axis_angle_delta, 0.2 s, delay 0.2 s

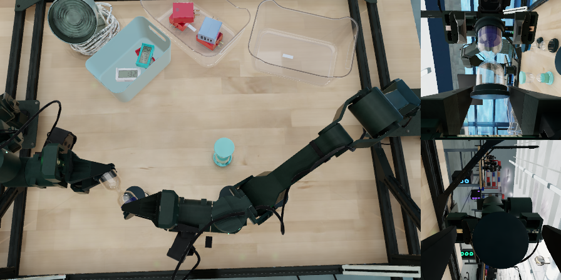R -240 130 209, 11 99 -1, 1 1 100, 79. L -166 182 206, -2 -100 1, -1 -1 -100, 46. Camera -308 -4 909, 27 -2 -96, -4 -100 1

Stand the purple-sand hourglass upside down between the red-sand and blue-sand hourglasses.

right position: -0.1 0.2 -0.1; rotation: -0.48 0.86 0.15 0.5; gripper: 3.8
left rotation: -0.77 -0.34 -0.54 0.2; gripper: 0.0
